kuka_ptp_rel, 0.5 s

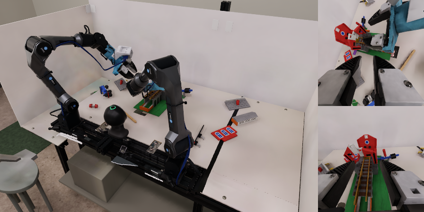R joints 64 105 -54 84 -56 -45, 351 6 278, 94 8 -34, 7 -100 -4, 69. L joints -15 73 -55 -31 46 81, 301 121 319, 43 -49 -76, -90 -29 -32, 29. Camera -543 -509 840, 71 40 -57, 49 -87 0

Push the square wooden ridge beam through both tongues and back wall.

R: PTP_REL {A1 -6.77, A2 -8.59, A3 1.79, A4 -11.35, A5 13.70, A6 4.36}
L: PTP_REL {A1 -1.22, A2 0.07, A3 2.83, A4 2.29, A5 7.51, A6 5.49}
L: GRIP(29.2)
